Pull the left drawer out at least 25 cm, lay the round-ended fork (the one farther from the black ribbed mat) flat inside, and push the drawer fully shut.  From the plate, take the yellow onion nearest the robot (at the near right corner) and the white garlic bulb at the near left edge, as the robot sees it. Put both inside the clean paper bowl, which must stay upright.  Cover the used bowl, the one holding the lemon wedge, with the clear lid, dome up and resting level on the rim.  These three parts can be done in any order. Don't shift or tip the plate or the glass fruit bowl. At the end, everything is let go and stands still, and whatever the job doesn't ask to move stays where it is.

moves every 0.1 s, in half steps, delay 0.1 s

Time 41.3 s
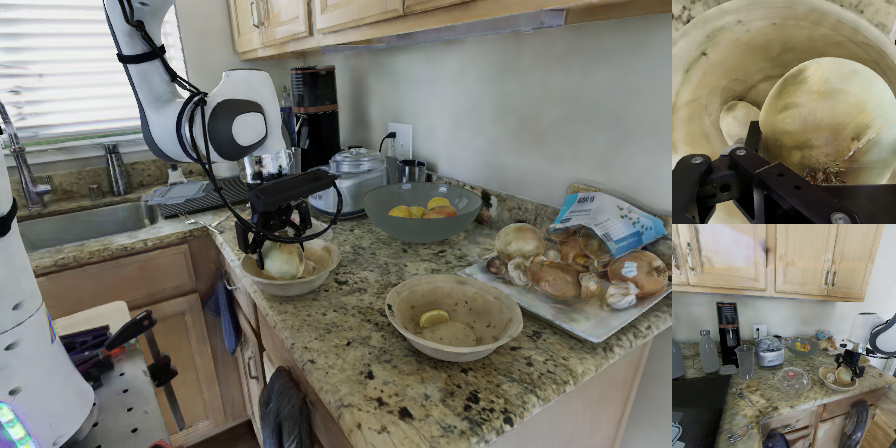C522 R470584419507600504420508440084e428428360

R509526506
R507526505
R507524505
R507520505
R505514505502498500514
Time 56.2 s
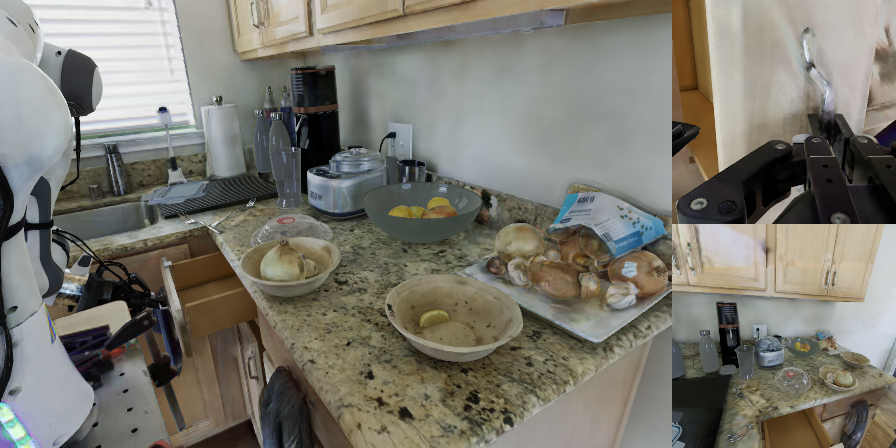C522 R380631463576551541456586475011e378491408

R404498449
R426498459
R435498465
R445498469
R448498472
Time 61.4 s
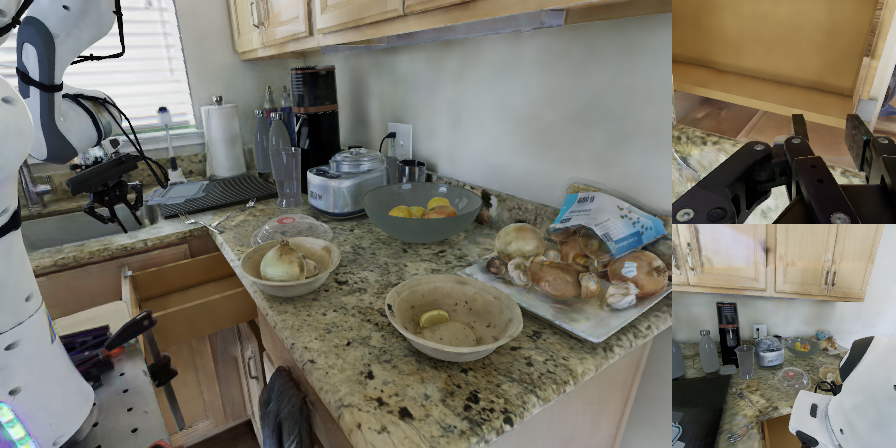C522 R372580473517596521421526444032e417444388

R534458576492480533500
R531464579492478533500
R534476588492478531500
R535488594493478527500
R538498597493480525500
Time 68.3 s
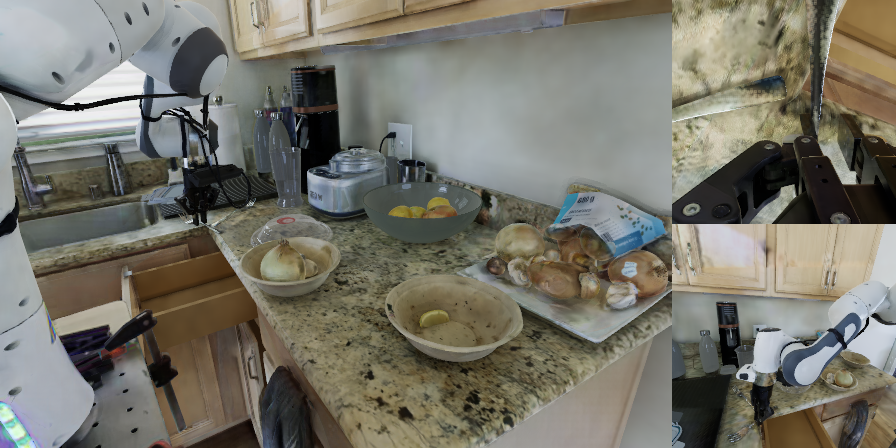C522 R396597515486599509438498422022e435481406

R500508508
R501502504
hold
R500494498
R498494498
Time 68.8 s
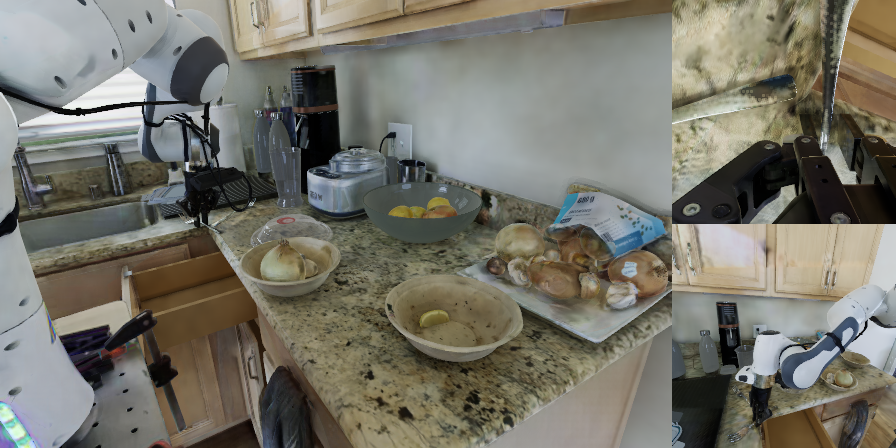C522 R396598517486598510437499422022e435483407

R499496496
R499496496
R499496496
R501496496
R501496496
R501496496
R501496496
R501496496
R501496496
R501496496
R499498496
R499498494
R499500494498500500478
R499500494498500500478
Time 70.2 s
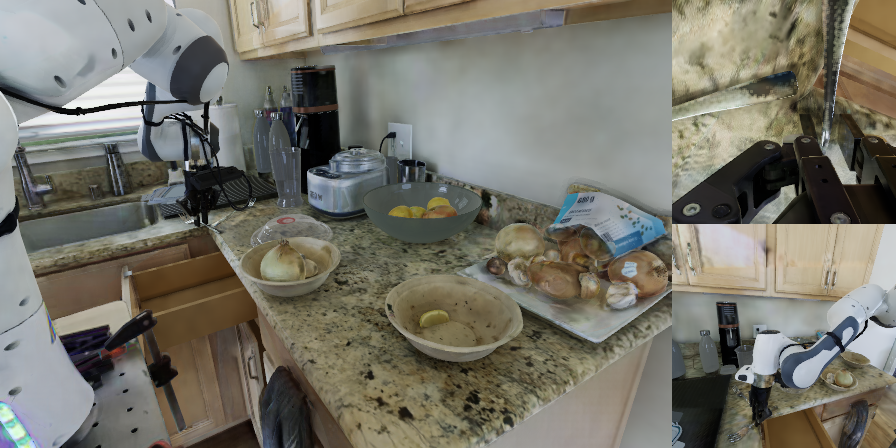C522 R396598517486598511438500422021e435483407

R499500494498500500481
R501500496500500500491
R501500496500500500494
R502500498500500500494
R502500498500500500494
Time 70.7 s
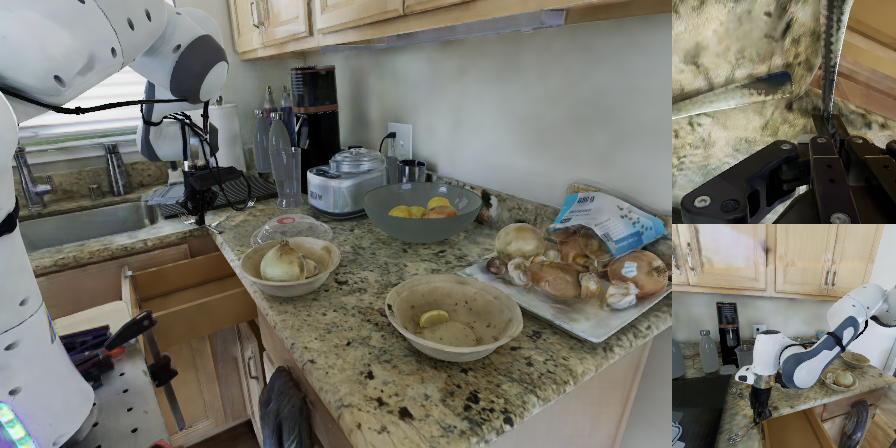C522 R395598517486598510438499422006e435482406

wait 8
R496476499
R494452499
R490416490500504500494
R485388481500508500494
R486404455498524500494
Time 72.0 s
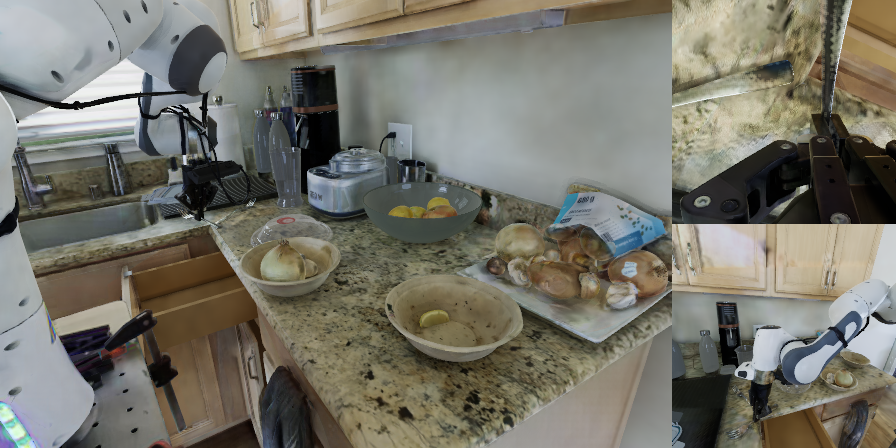C522 R395592517486598511438500422006e435478405

R491430431496538499494
R494466413496548499494
R496488407498552502494
R500498408500556500494
R501498413502556500494
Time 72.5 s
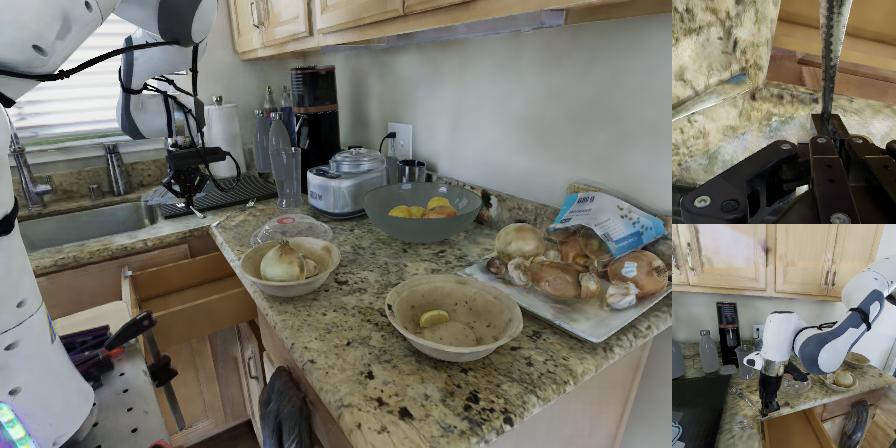C522 R394582506489599512421499438006e435463398

R500494416502556500494
R498490418504556499494
R497486422504556499494
R493486423504556499494
R490484427504556499494
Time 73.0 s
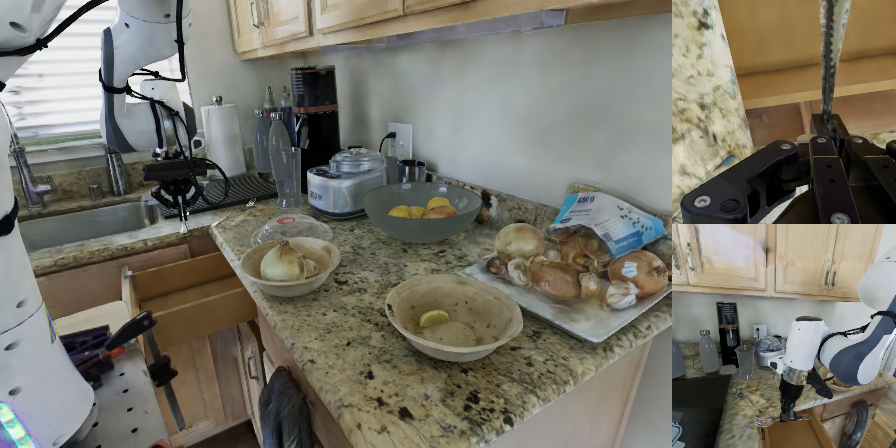C522 R395584490494599514405498469006e431452392

R487484428504556499494
R485494430504554499494
R483504429504554499494
R482532444504544499494
R481554460504532499494
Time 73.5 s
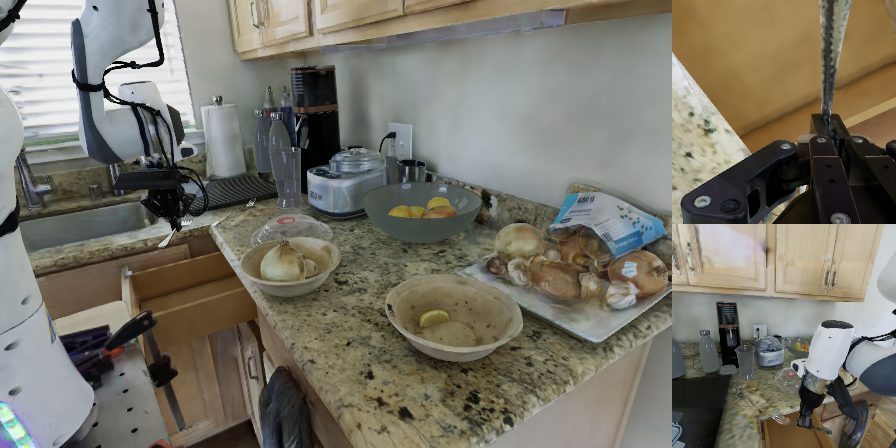C522 R396586475500599515400499504006e424444387

R481574474504524499494
R477588491504514501494
R473600505504506501494
R471610515
R471588523
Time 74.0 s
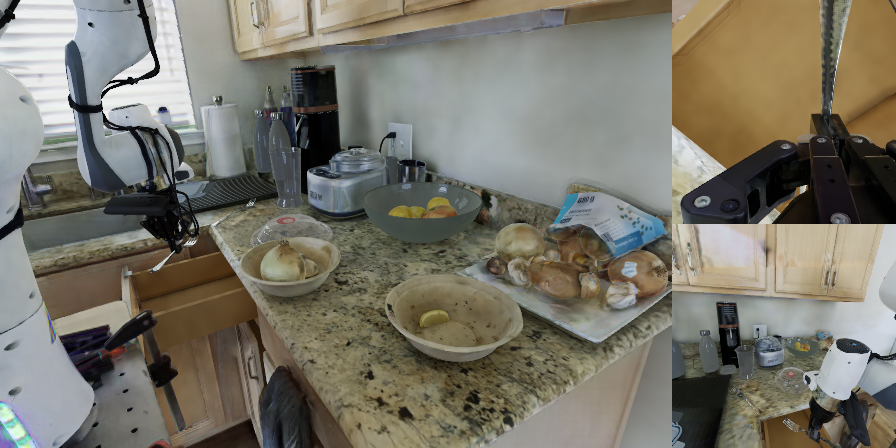C522 R397600466504599515402501520006e417447391

R470592529
R472598531504496503494
R472610531504496501494
R470594529504496501494
R468600526504494501494
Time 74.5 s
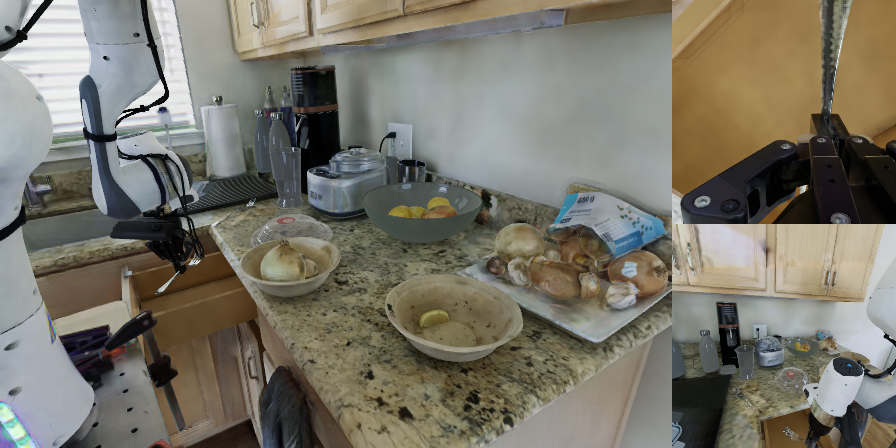C522 R398612466504599515402501521006e414455399

R466600526504494503494
R469600524504494503494
R471584523504494501494
R471580521504494501494
R470572521504494501494
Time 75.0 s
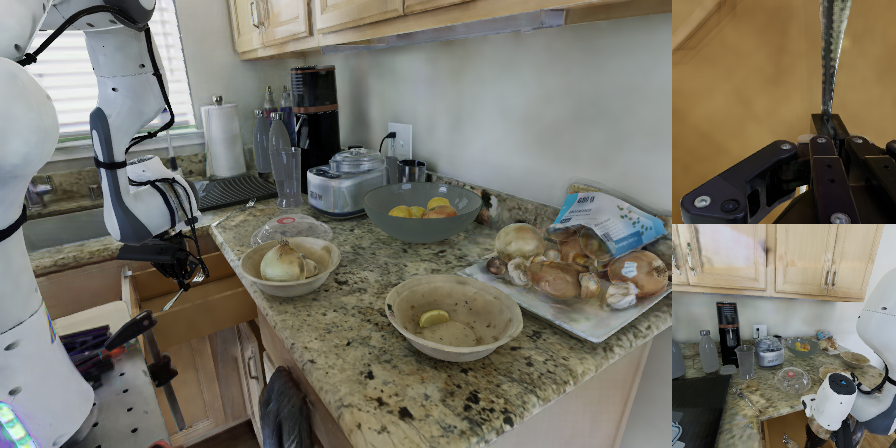C522 R398625467504599516402500522006e409466405

R468566518502492500494
R468562516502492500494
R470552517502494502494
R471548515502494502494
R471546513502494502494
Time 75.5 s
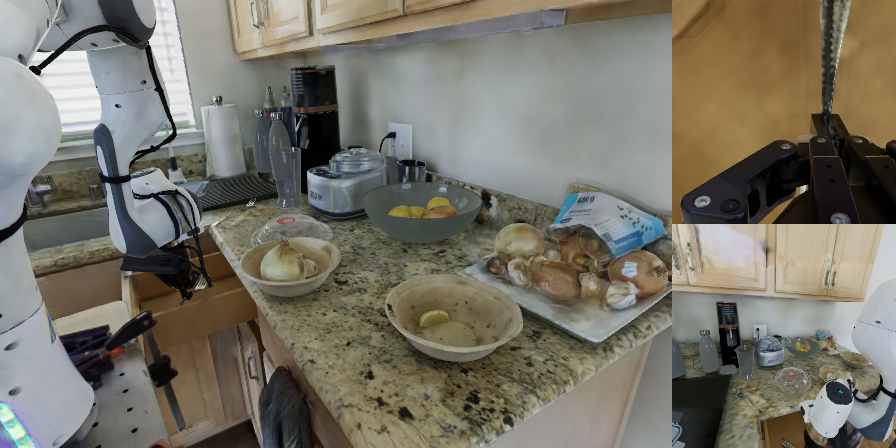C522 R397631468504599516402501521006e407471408

R471546513502494502494
R471548511502494502494
R469550510502494502494
R469546510502494502494
R467540510502494500518
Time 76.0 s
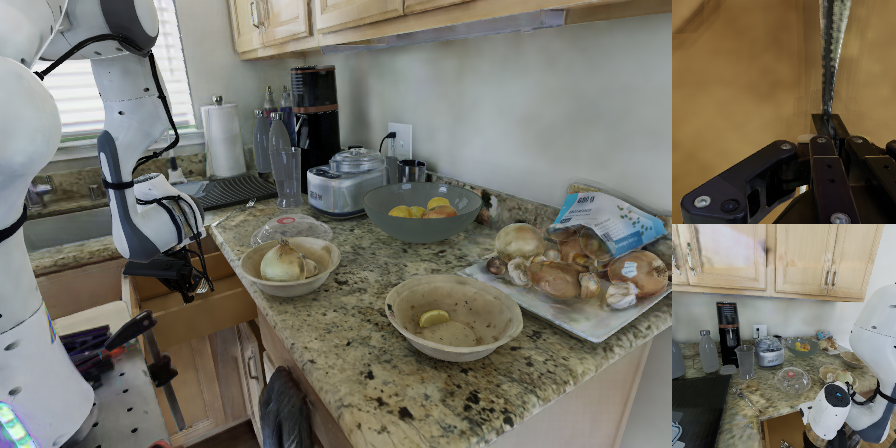C522 R398634468504599516402500521006e407474409

R467534510502494500518
R468530508502494500517
R468530508502494502508
R470530506
R475528505
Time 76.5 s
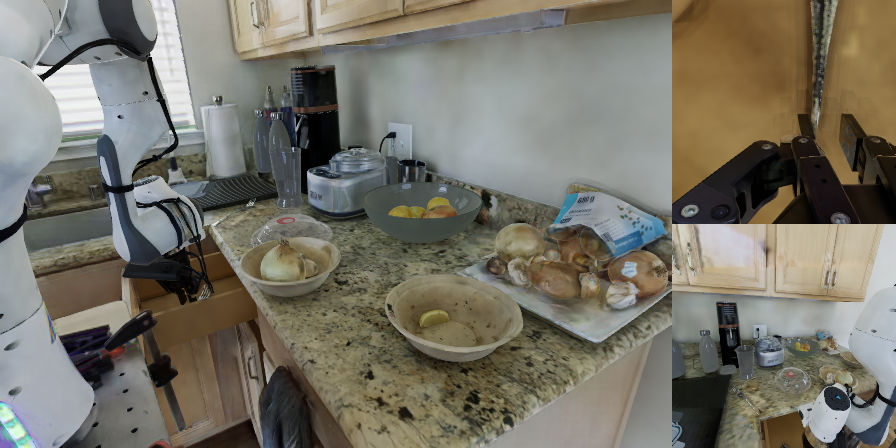C522 R396636469504599516402500520024e406476410

R481522502
R489512504
R498506502
R500506498
R501506494
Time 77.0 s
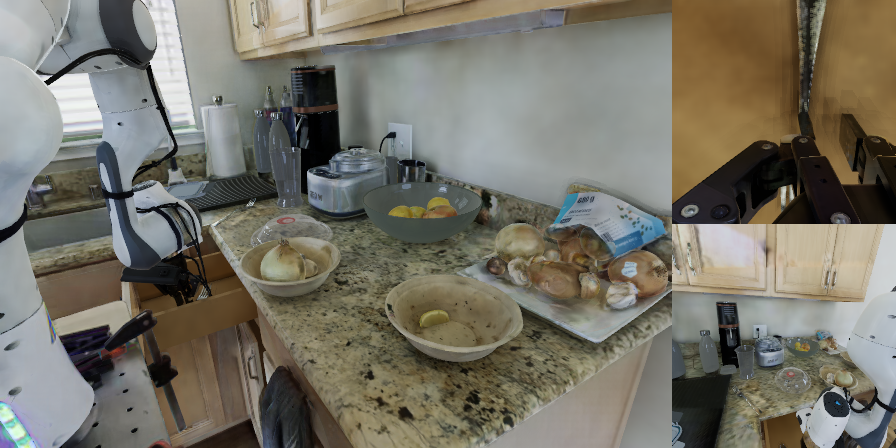C522 R394638470503598517402500518024e404478410

R501506494
R501506494
R501506494
R501506494
R501506494
R501506494
R501506494
R501506494
R501480494499498494500
R501456494500496490500
R501412494500492480500
R503368493499488471500
R501332484497486461500
R505356474496490467500
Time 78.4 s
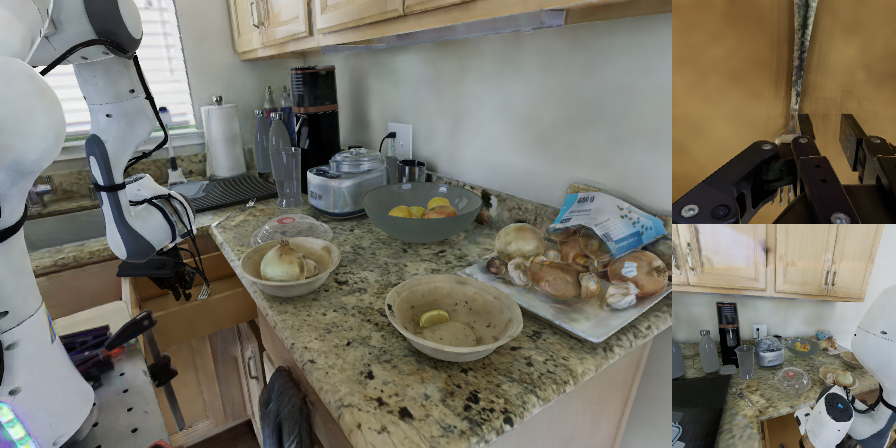C522 R392629473511598519401509512024e398472407

R501350464497488465500
R486372444495486460495
R470382433497482453495
R449408427497482453492
R435432424499482455495
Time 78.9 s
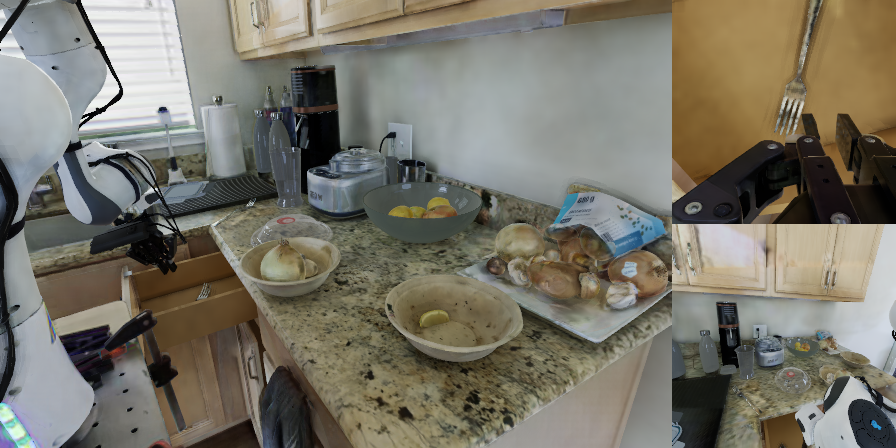C522 R387611471530593521405530503019e388457397

R444452432497486461500
R451466436499488463495
R454472442499488463495
R455474448499488465500
R445478449499486463495
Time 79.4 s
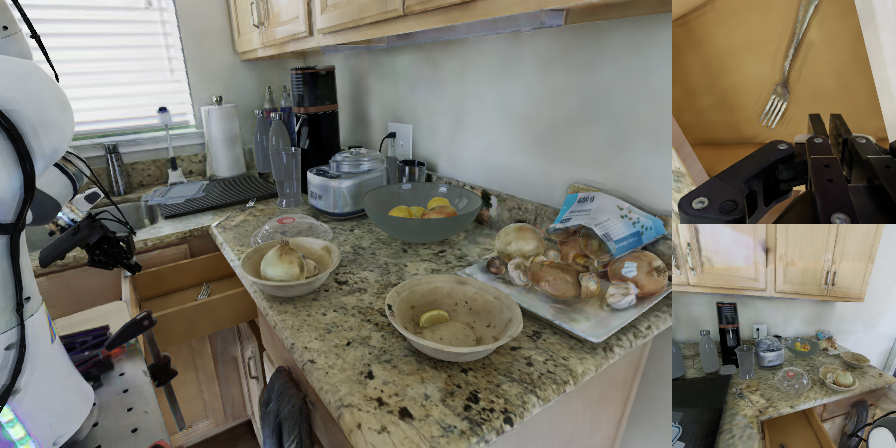C522 R371605459550583526416553493009e371454388

R436482451499486463495
R437488455499486465500
R437508457499484461500
R441526460499484455500
R463526470499490465500
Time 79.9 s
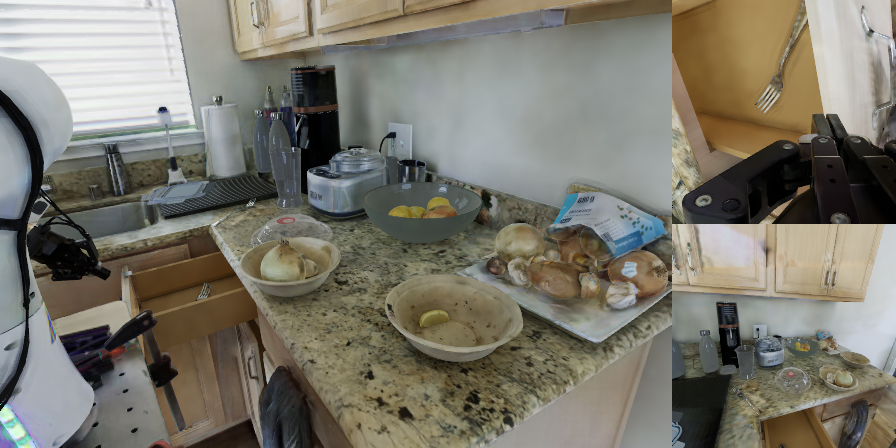C522 R358604452562571533429569485004e361458383

R481550482497490465490
R500568492497492465496
R509572498497492465500
R514574503496490469500
R517564507496490471500
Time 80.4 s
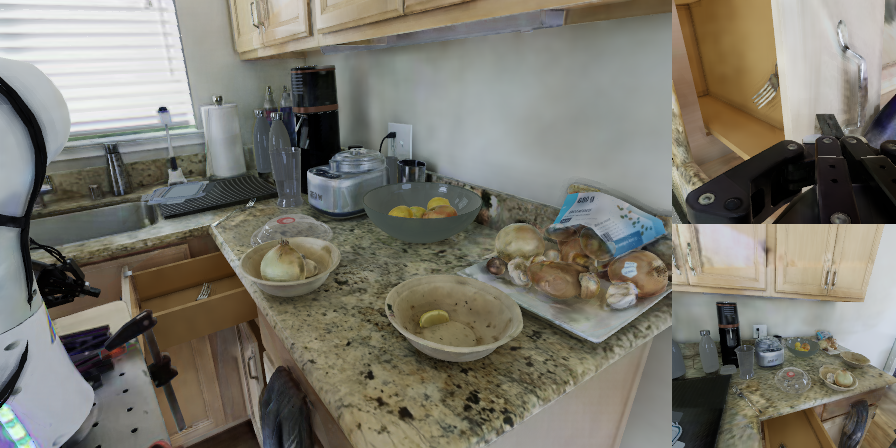C522 R354615449572558539445581481000e350472382

R518548512497492475500
R518534514496494477500
R514516513496494481500
R518502514494496487500
R520492512496498489500
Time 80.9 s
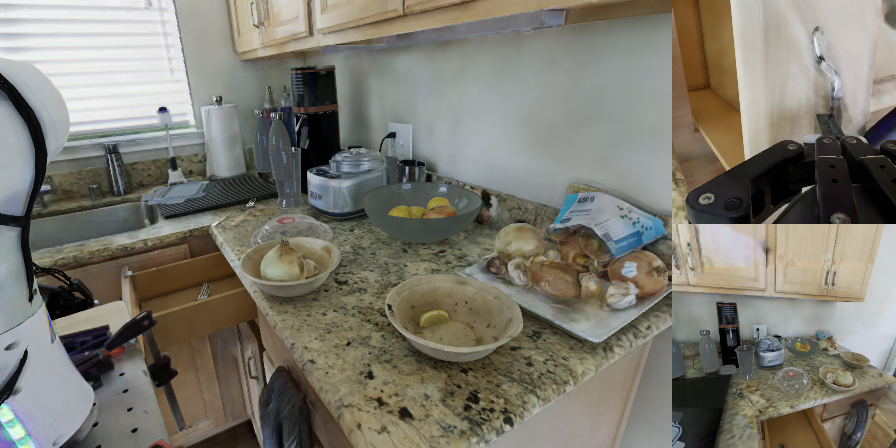C522 R356626450576550543455587479000e345486383

R524486511496500491500
R525484509495500493500
R525486507493500493500
R526488505493500495500
R524490503493500495500
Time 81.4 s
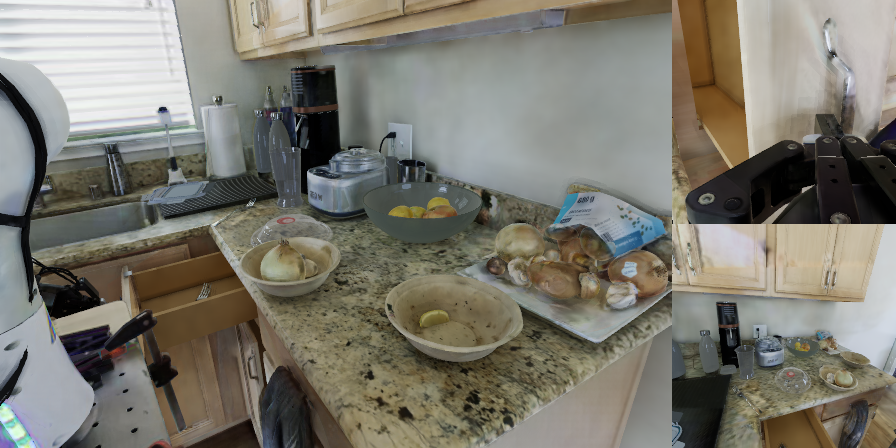C522 R359625453576548544457588480000e345487383

R521490498493500495500
R517492495493500497500
R514492492493500497500
R514492492493500497500
R514492492493502497500
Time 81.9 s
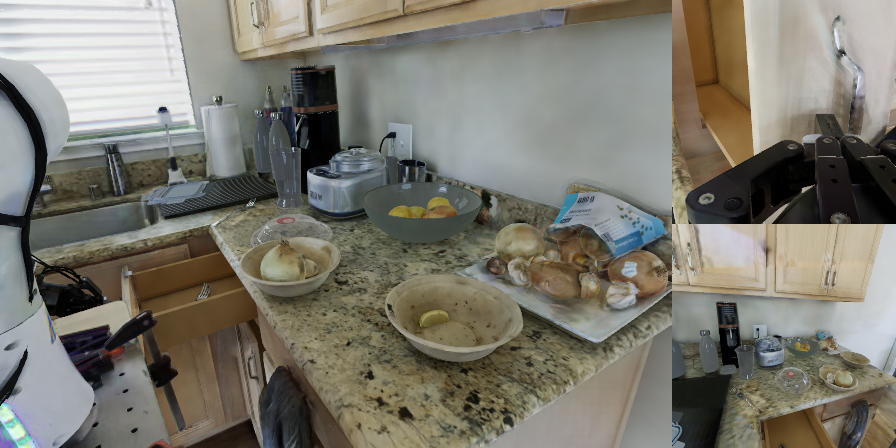C522 R360625454576547544458588480000e345488384

R514492492493502497500
R512492492494502499500
R508492491
R502490492
R498490491
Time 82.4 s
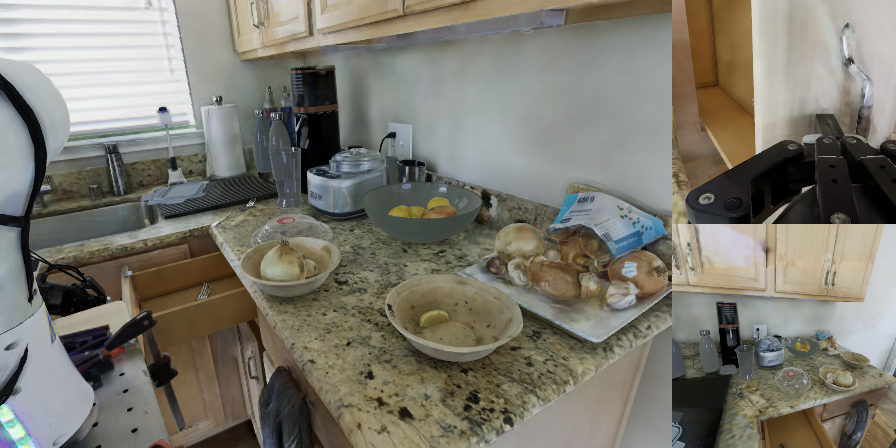C522 R362625454577547543459589477000e346487384

R495492493
R497494495
hold
hold
hold
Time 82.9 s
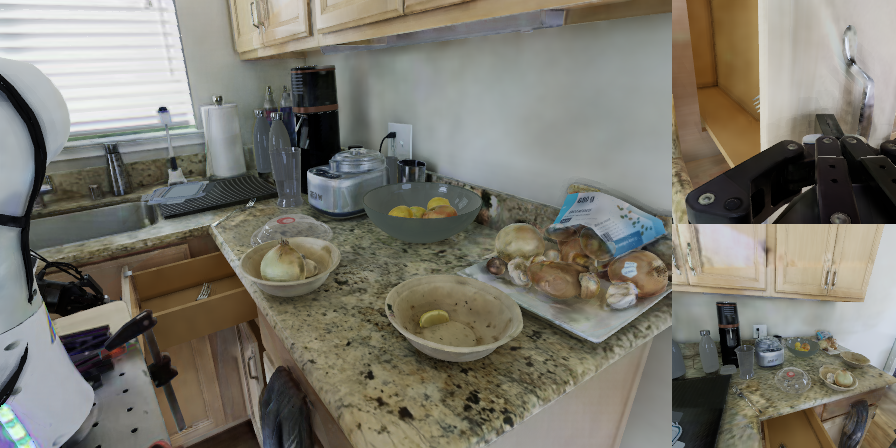C522 R361624453577548543458588477000e346486384

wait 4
R507502503
R515502509
R528502516
R535502521
R551502532
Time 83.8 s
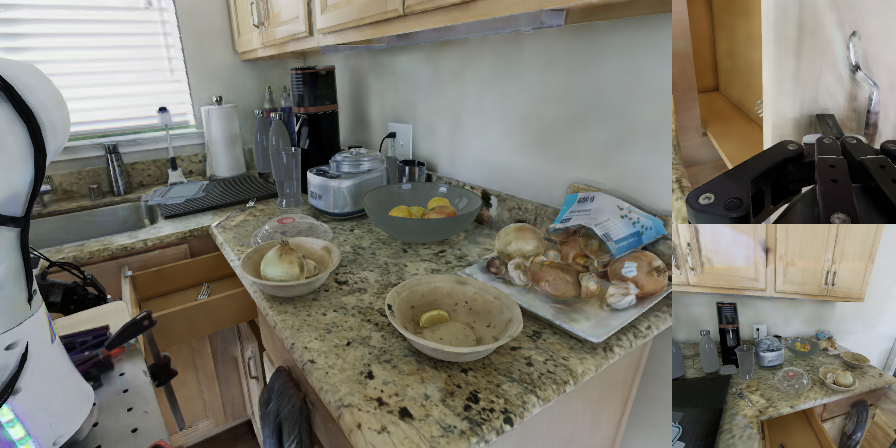C522 R364624453578548541458588477000e347486385

R567502544
R585502553
R596502560
R587502554
R585500553
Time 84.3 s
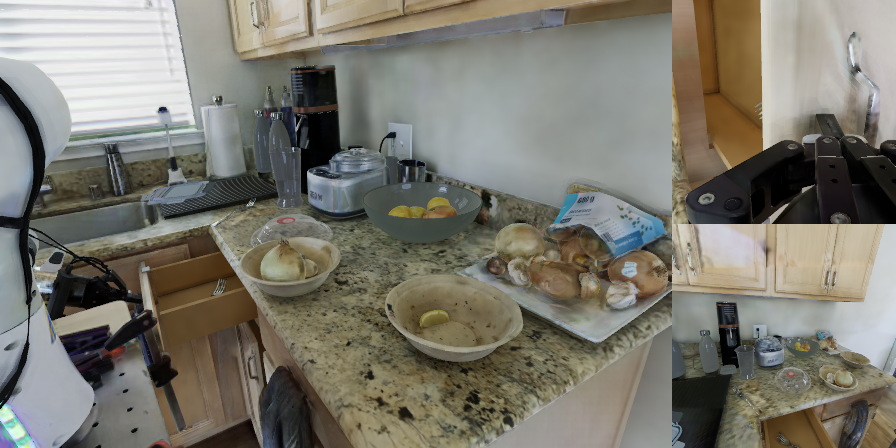C522 R374624459578547541459588478000e350485388

R583500553
R582500551
R585500553
R589500556
R587500554
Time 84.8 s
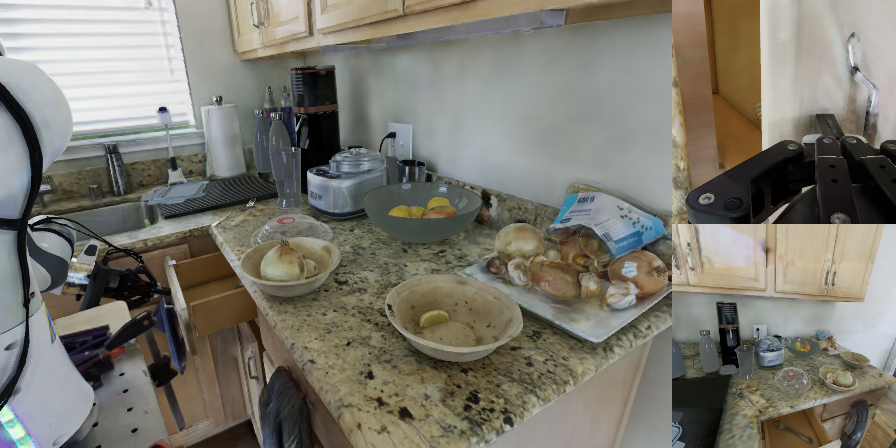C522 R389624467578548540458588477000e355485393

R589500556
R592500559
R589502556
R591504558
R587506558502496498500
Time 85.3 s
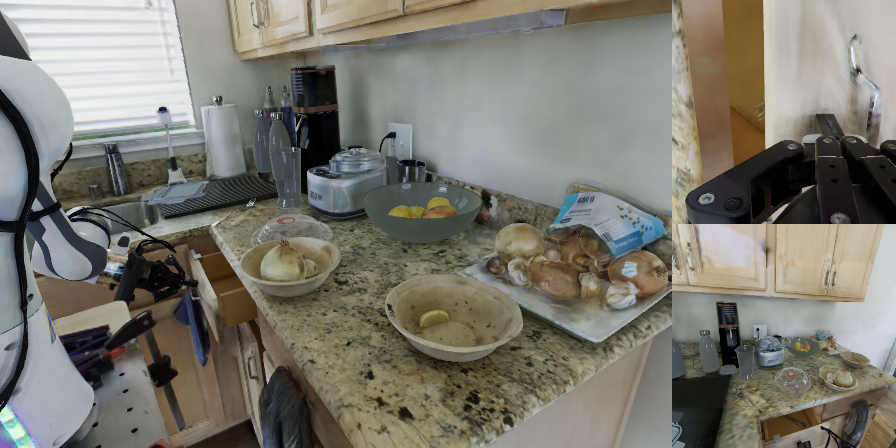C522 R404623475578549540457587477000e361485398

R573508555502494498500
R563510553502494498500
R554510549502494498500
R546510546503494496500
R535510539503492496500
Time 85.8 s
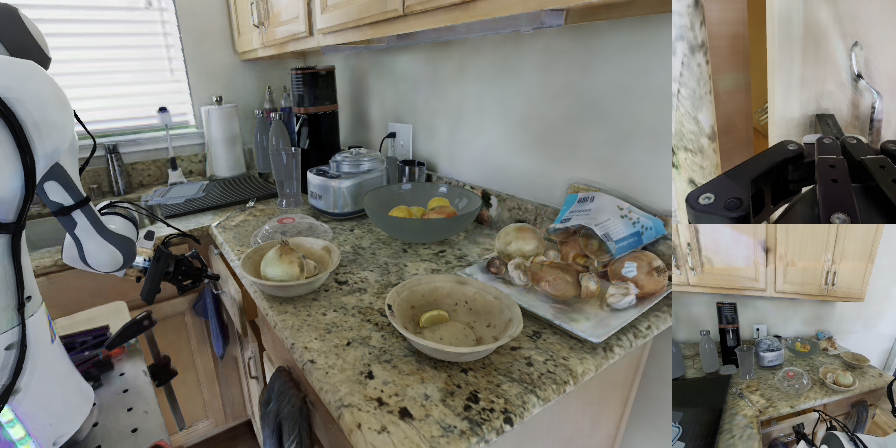C522 R416623480578549539457587478000e366486401

R529510538500492498500
R526512536500492498500
R524512535500492498500
R526512536502492498500
R526512536502492498500
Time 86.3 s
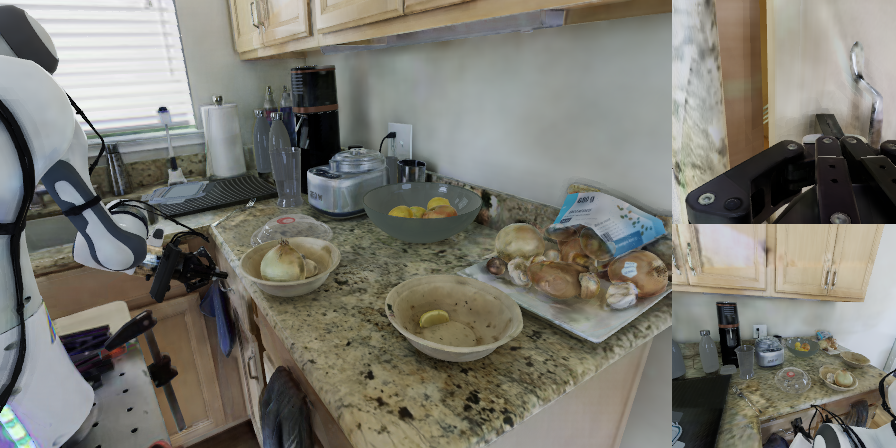C522 R420623483578548539457588478000e368487402

R526512536502492498500
R520512532502494498500
R515512529502494500500
R511512529500492500500
R507512526500492500500
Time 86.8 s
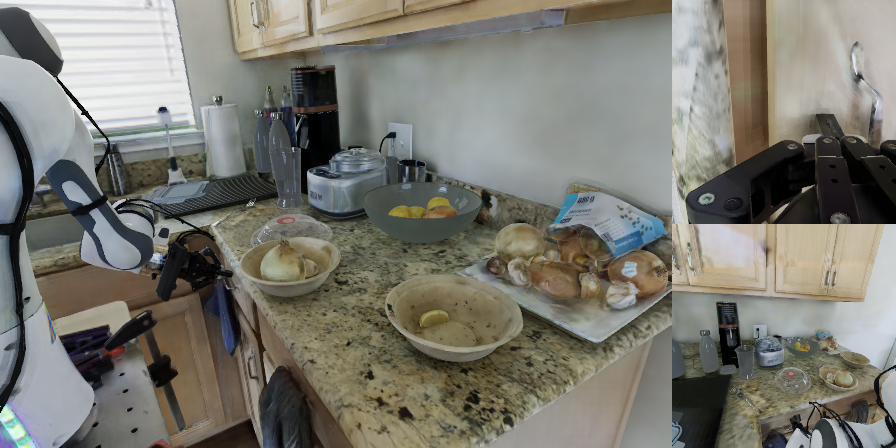C522 R423623484578548540457588478000e369488403

R507510526500492498500
R507510526500492498500
R506508524500494498500
R504506519
R507502516
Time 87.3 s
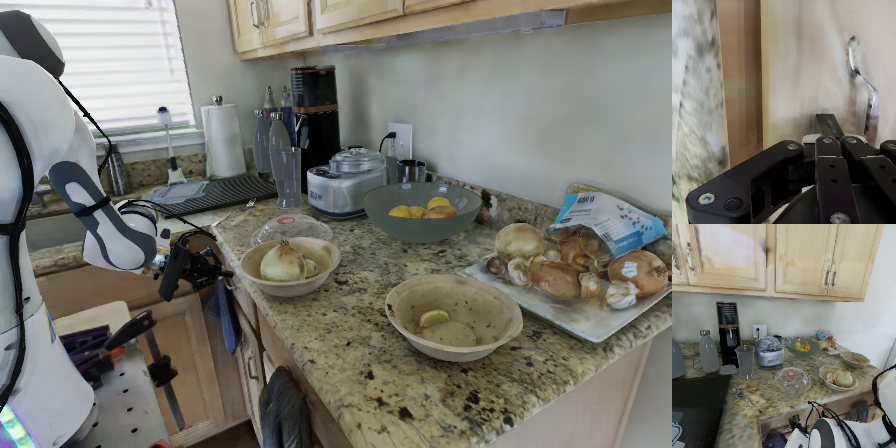C522 R423624486577548541458588477000e369489403

R508500514
R510498512
R510498510
R510496510
R490488498504502501514
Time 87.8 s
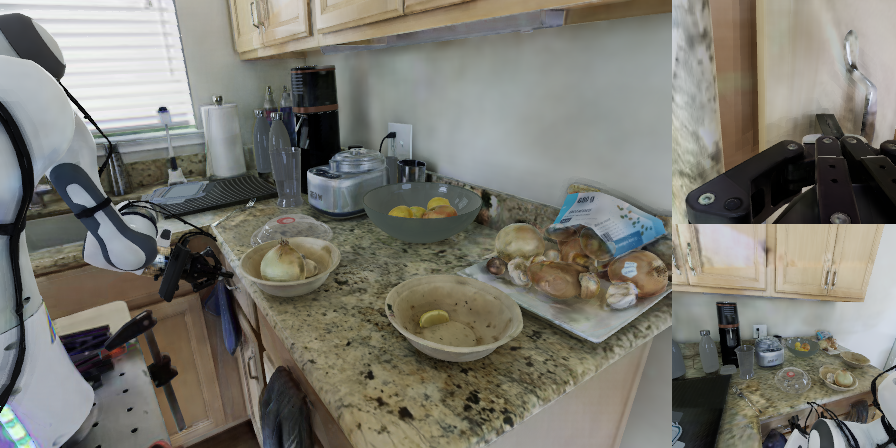C522 R423625486577548541458588477000e369490403

R470480488507506503500
R448464474511510508506
R430450460512516511500
R424444451512518511495
R430414440515526517506
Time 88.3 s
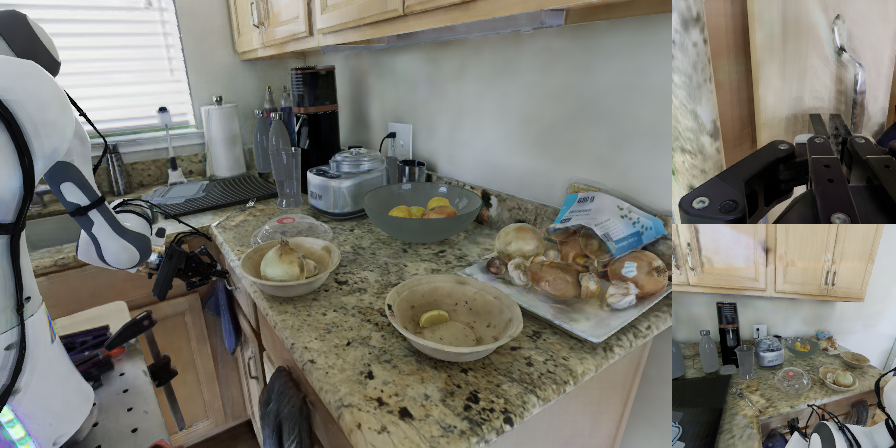C522 R416622486576550541453586482009e368486402

R443388436520534522506
R465364438523540529510
R483348442523544531505
R493344442522544533508
R500346439522544535505
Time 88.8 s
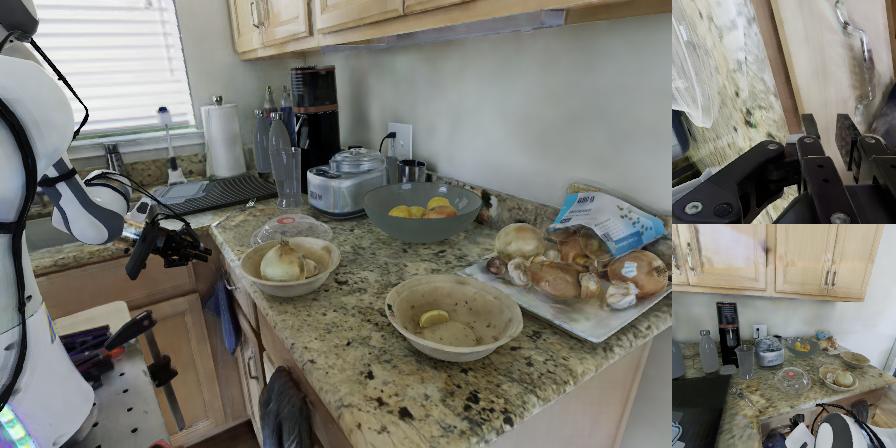C522 R410603484575556535439579504019e370469396

R510360441524544535510
R517374442524544535505
R530396449522544535509
R539416457521542537505
R554440466523542539509
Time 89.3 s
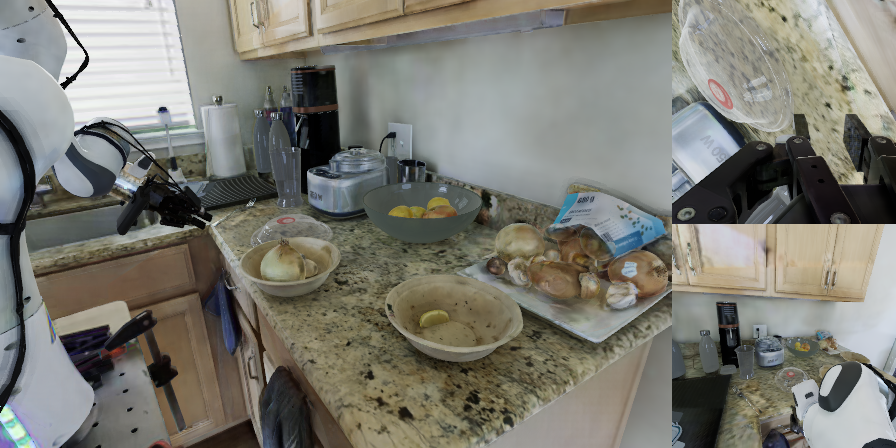C522 R415582482572564527431566529032e379451389

R564458474523542539506
R542478474517530530500
R543490478515528527506
R544500484517528528506
R538504485515526525500
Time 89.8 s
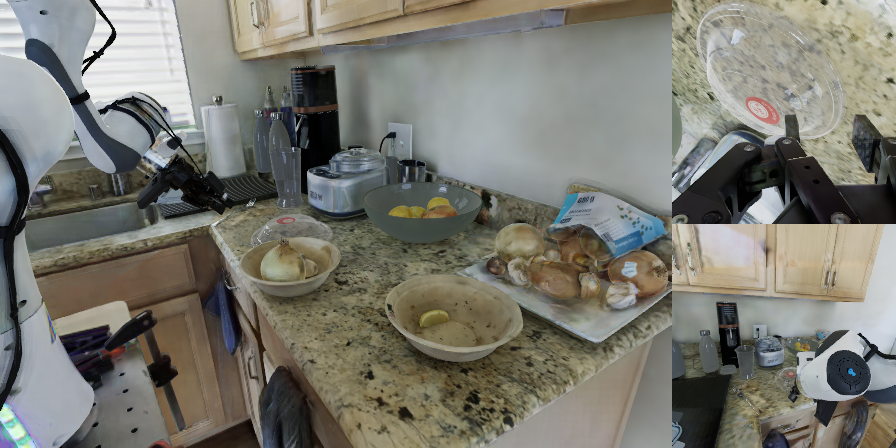C522 R430575483565573522429548551043e390444387

R551504492515528525506
R556504497517530528506
R547502499517528526500
R554502506517528526505
R557504511519530526505
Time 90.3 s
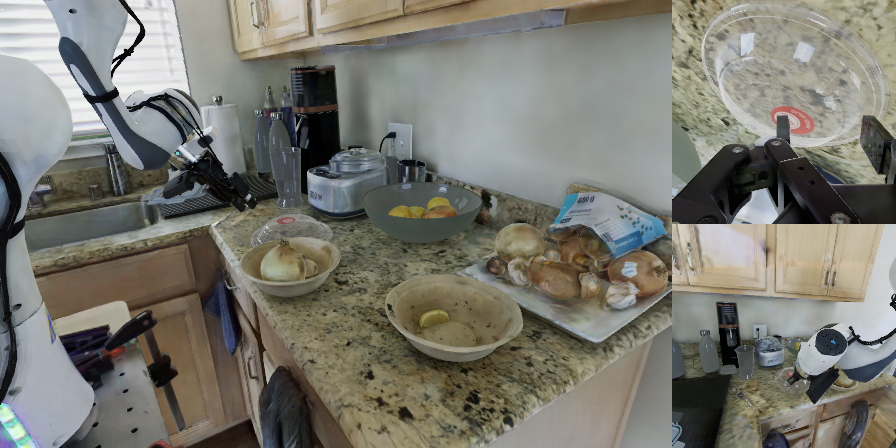C522 R444576484558579520432533566052e397444389

R549504512518528524500
R552508516518528524506
R550512518516526523506
R545514519516524523500
R523516517511516518500
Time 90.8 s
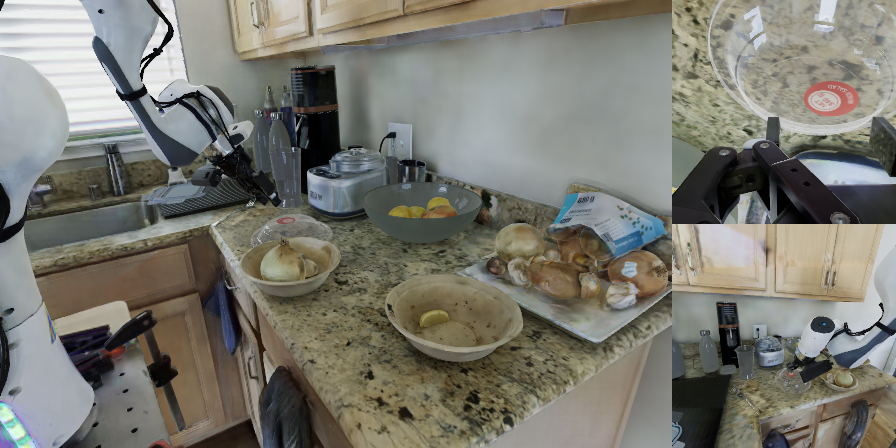C522 R459575486551584520442516580063e405445390

R513516515507512516505
R506514513508512514505
R501514515506510513500
R502512513506510513500
R498512512506508513500
